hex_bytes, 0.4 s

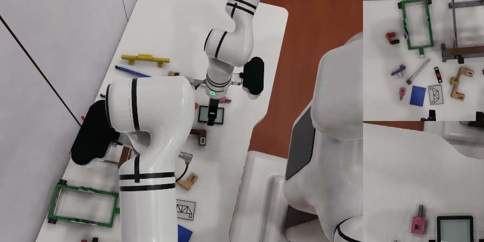R 86 921 398, 0 100 0, -12 0 -99, 62. L -39 668 155, 0 100 0, 30 0 95, 62. Camera 949, 0 93 37, 100 0 0

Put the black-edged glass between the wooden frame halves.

8027FD87C800800800000800800800800800800000
